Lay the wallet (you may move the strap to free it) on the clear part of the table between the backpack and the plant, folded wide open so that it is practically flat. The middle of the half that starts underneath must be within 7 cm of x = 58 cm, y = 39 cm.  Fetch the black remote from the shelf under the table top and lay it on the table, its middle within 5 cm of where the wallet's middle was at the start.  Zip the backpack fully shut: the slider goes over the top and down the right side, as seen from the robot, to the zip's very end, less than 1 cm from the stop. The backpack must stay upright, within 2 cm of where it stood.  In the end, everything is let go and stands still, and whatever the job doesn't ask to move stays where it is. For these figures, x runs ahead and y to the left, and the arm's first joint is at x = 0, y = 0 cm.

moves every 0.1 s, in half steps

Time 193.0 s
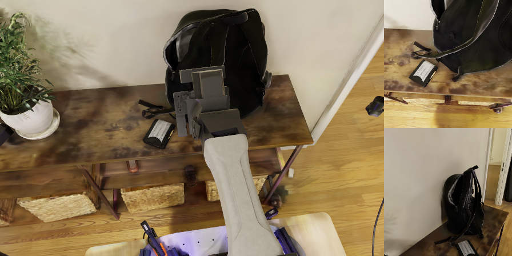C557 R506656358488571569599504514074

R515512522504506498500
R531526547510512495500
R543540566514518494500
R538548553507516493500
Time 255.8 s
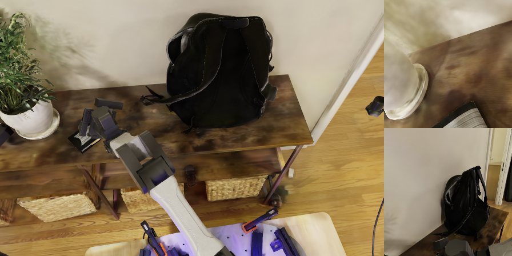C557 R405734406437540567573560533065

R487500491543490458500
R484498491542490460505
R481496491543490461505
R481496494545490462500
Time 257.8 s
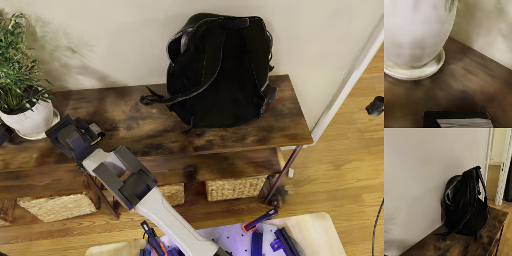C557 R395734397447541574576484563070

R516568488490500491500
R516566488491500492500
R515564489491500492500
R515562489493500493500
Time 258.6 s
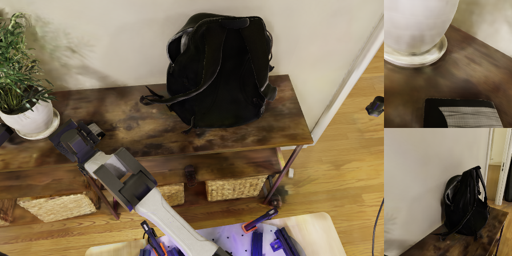C557 R396741395448544573575483564070

R507516495
R505514494
R505514494
R504514493
R505514494
R505514494
R505514494
R504512496
R503512494
R504512496
R504512496
R504512496
R504512496
R504510496
R504510496
R508510500497502497494
R512510505497502497494
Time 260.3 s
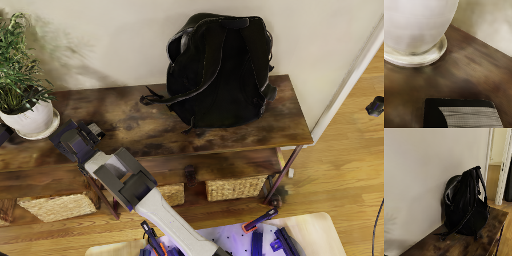C557 R397741396448544573575483564069

R512508505497502500491
R506508503495500503500
R504506504493502507500
R503504505491502513500
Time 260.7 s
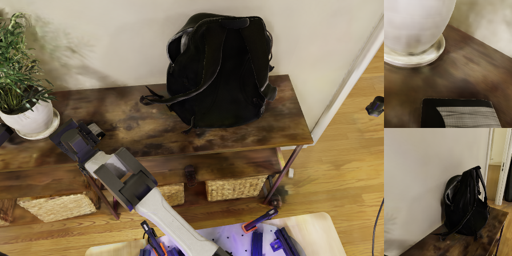C557 R397741396448544574576483563062

R499500510487504523495
R496496513483504531505
R495490517481500539500
R494484522480498544500
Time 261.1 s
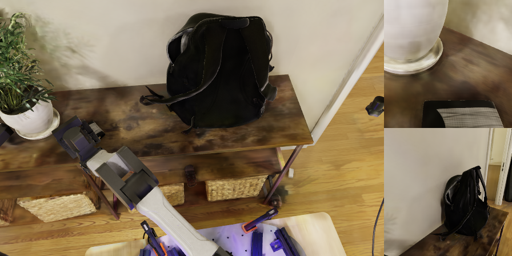C557 R396740397445542572578495562060

R496480523477492547500
R498476523477488547500
R503474521477480547506
R505470518477476544500
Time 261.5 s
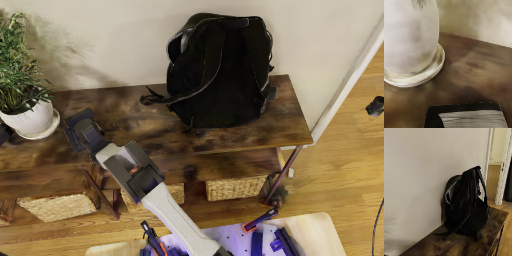C557 R397738400433539564573520565055

R505476512486482530500
R502478510495488520500
R499482510503496511500
R499484510506498508500
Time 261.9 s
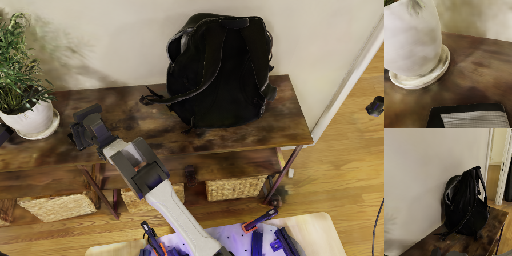C557 R397737400426537557567531567054

R499484510507500507500
R499484510509500505500
R501484511509500505500
R501484511507500504500
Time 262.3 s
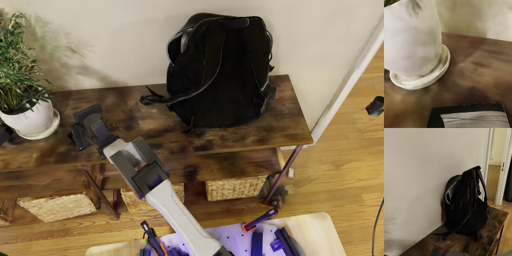C557 R397737400426537557567531567054

R495492503514502494520
R488498495520504483520
R490506491527508473512
R500516494531514463500
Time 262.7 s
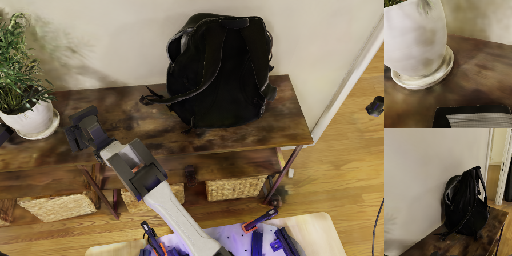C557 R395737399428536560569524569075

R505518488530512457500
R509518484527510455500
R512518481525508455500
R515518481520508456500
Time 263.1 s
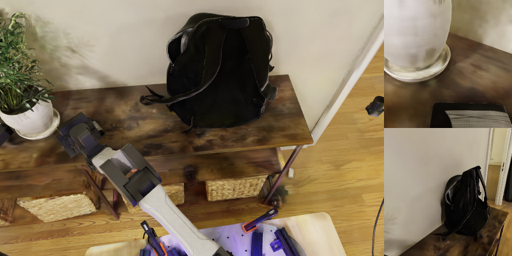C557 R395739397437539568574502567075

R515516484516506461500
R516516482515506462500
R515516481514506461500
R513514482514506464500
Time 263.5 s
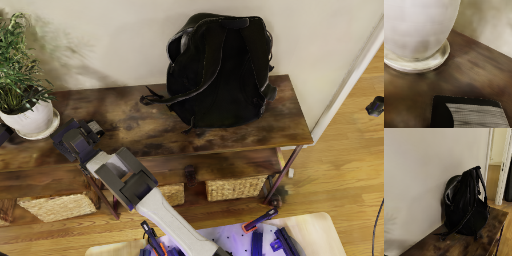C557 R395740396444541572575486565075

R513512485510504471500
R509508490505504480500
R508506494502502486500
R507504495502502489500
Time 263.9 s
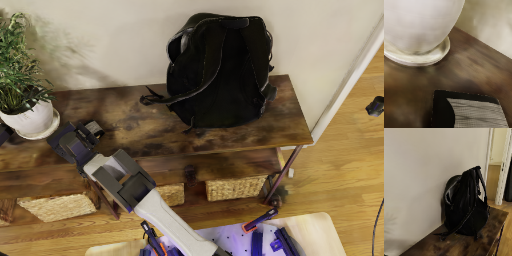C557 R396741394448543574574480564075

R505504494501502490500
R505502497500502492500
R504502498
hold
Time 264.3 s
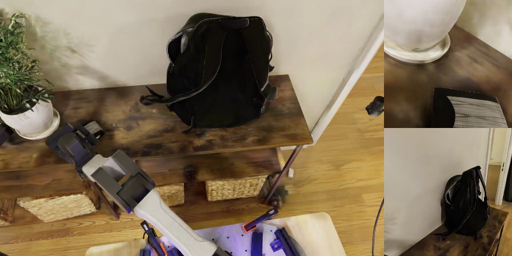C557 R396741394450544574573477564075

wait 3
R509500508
R516500515500502500500
R519500520
R521500522
R521500522500502500494
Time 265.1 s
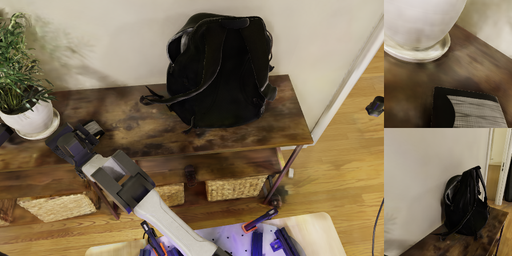C557 R396742394450545574573476564073

R519500520500502500494
R519498520499504504500
R515498519497502506500
R514492526497506516500
R515486535494508524500
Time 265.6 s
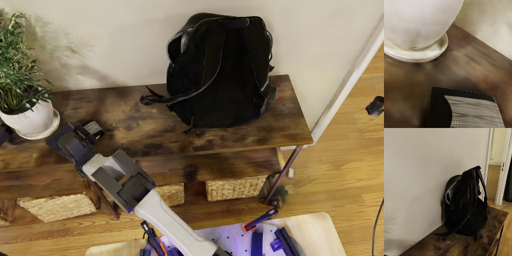C557 R397741395451545575574476563067

R514478542493510534500
R515472549491512543500
R514466556488508549496
R516462560489504552500
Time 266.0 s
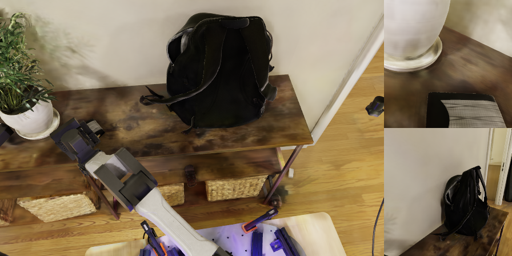C557 R397740397448542575579490561063

R519460560486492552500
R516458554484480553500
R517458544485476546500
R518458537487474542500
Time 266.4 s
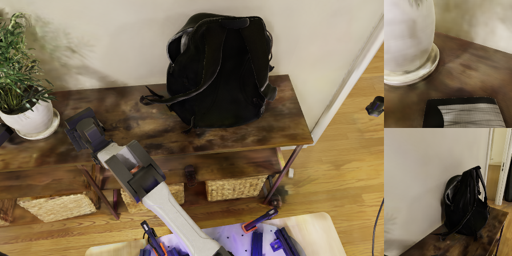C557 R399738402435538565574512566062

R517460529489476536500
R517460523492476533500
R514462523499484526500
R513464525504492520500
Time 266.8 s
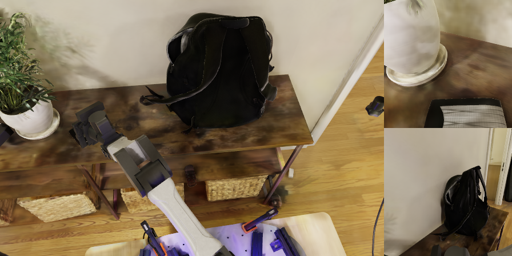C557 R400737403424536555564526572062

R510468525508498515500
R508468526509500514500
R508468526511502512500
R508468526511502512500
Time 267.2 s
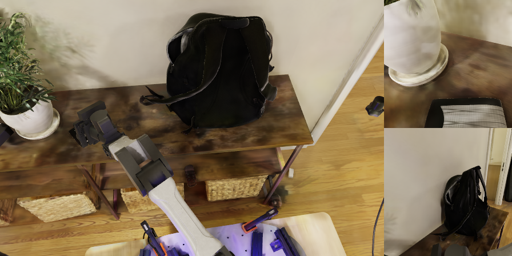C557 R400737403423536553563528572062

R507468525512502511500
R504470522512502511500
R500472518512502508500
R495476512510500507500
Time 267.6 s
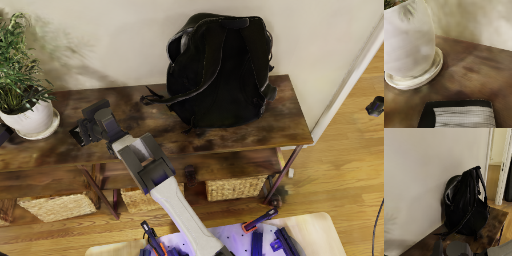C557 R403736405423534555564529572062

R489476506509500505500
R485476502509498505500
R486476501507498504500
R486478501507498504500
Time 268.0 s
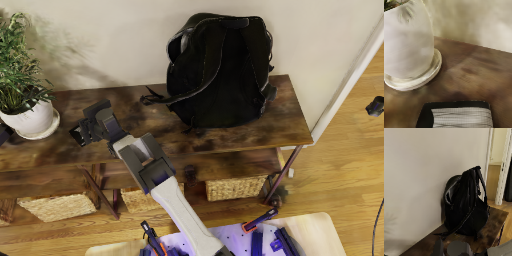C557 R403736406423532555564528572062

R487478502506498503500
R490480502
R492484503
R493484502
R493484502
R495486503
R495486503
R495486503
R495486503
R495486503
R495486503
R495486503
